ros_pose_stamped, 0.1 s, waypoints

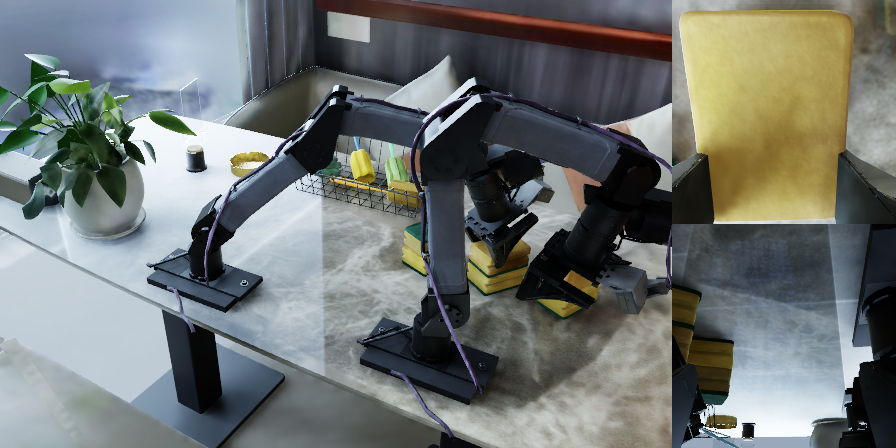R 102 -362 136, 4 24 -97, -99 14 0, 87. L 245 -250 68, 37 -26 -89, -59 -81 -1, 54. Camera -791 -494 757, 75 42 -52, 48 -87 0
right_pose: {position: {x: 0.1017, y: -0.3622, z: 0.1357}, orientation: {x: -0.650, y: 0.750, z: 0.080, w: 0.096}}
right_gripper: {position: 0.0868}
left_pose: {position: {x: 0.2448, y: -0.2503, z: 0.0680}, orientation: {x: 0.924, y: -0.302, z: 0.223, w: 0.069}}
left_gripper: {position: 0.0538}

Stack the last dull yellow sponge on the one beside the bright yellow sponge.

right_pose: {position: {x: 0.1023, y: -0.3617, z: 0.1356}, orientation: {x: -0.653, y: 0.748, z: 0.081, w: 0.091}}
right_gripper: {position: 0.0869}
left_pose: {position: {x: 0.2446, y: -0.2506, z: 0.0679}, orientation: {x: 0.924, y: -0.305, z: 0.221, w: 0.067}}
left_gripper: {position: 0.0431}
